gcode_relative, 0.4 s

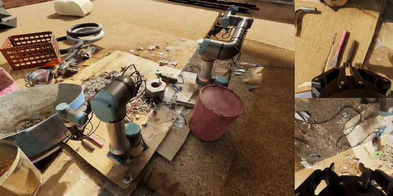R 372 -669 430, 47 -2 -88, 1 100 -1, 88. L 243 735 57, -7 -6 -100, -65 76 0, 17. Camera -548 702 1042, 60 -41 -68, -56 -83 0

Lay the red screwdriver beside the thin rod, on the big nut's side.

T2 G91 G1 X11.9 Y-15.5 Z0.7 A0.6 B0.3 C3.0 S17.0
